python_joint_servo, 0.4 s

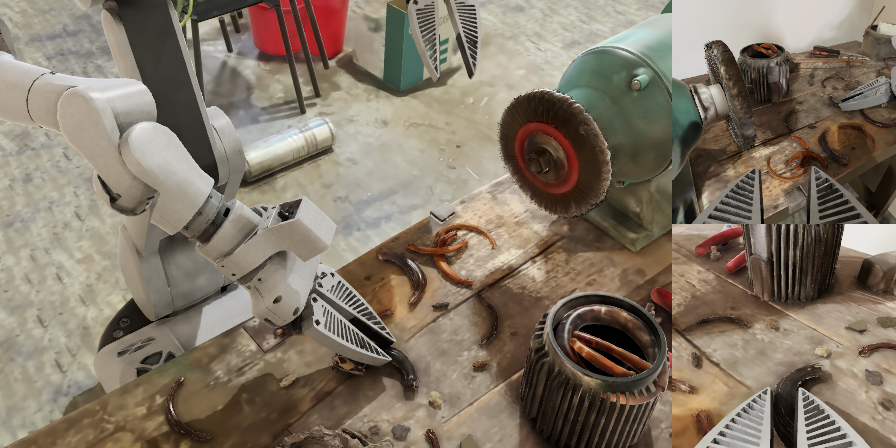R joints -37 -32 -19 -99 16 -48 29, 645 -110 24, 57 50 -65, 66 -75 0, 19. L joints 87 33 -28 -160 -51 65 -1, 430 174 180, 74 -37 -56, -45 -89 0, 39. Base. Camera 1092 -491 770, -59 42 -69, 58 81 0
right.servo_j([-0.639, -0.557, -0.335, -1.733, 0.273, -0.832, 0.514])
right.gripper.move(0.019)
left.servo_j([1.527, 0.574, -0.484, -2.800, -0.882, 1.137, -0.011])
left.gripper.move(0.039)
base.move(0.000, 0.000, 0.000)

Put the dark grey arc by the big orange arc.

right.servo_j([-0.722, -0.335, -0.281, -1.962, 0.269, -1.117, 0.197])
right.gripper.move(0.014)
left.gripper.move(0.040)
base.move(0.000, 0.000, 0.001)
